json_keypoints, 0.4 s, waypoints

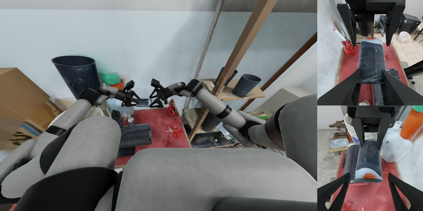R 452 102 322, -5 83 -55, 100 6 0, 78. L 450 173 316, 4 -85 -53, -100 -5 0, 34. Base. Camera 63 60 690, 69 0 -72, 0 -100 1
{"right": {"points": [457.5, 2.0, 388.5, 402.8, 99.1, 322.6, 500.3, 104.8, 322.4]}, "left": {"points": [444.7, 274.5, 379.4, 423.0, 171.6, 315.8, 476.4, 174.1, 316.0]}, "base": [0.0, 0.0, 0.000]}

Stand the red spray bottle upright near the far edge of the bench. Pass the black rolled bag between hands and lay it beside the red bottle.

{"right": {"points": [457.2, 14.9, 384.4, 402.5, 112.0, 318.4, 500.2, 117.7, 318.2]}, "left": {"points": [444.9, 274.5, 379.2, 426.5, 171.7, 315.6, 473.2, 173.9, 315.8]}}
